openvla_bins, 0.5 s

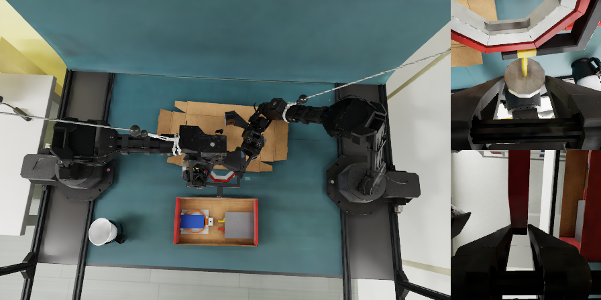R 50 55 883, -41 87 -25, -5 25 97, 15. L -114 49 869, -49 28 82, -5 93 -35, 46. Camera 1026, 0 -24 -97

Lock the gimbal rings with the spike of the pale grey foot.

128 128 128 128 127 128 0 135 130 127 128 128 128 0
